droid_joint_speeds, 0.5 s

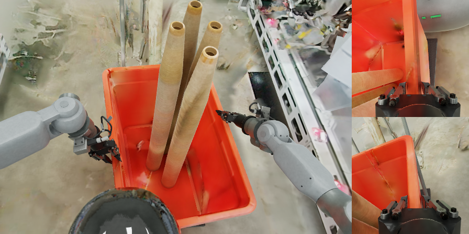R joints -124 -15 80 91 118 -24 1, 633 -378 477, 72 31 -62, 9 -93 -35, 29. L joints 144 44 -114 -101 -7 -31 67, 426 41 471, -7 -41 -91, -8 91 -40, 31. Camera -1 -2 1426, 53 -16 -83, -9 -99 14

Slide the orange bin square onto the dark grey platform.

[0.02, 0.05, 0.00, 0.07, 0.02, 0.02, 0.07, 1.00, 0.00, 0.02, 0.00, 0.09, 0.00, -0.13, 0.01, 1.00]
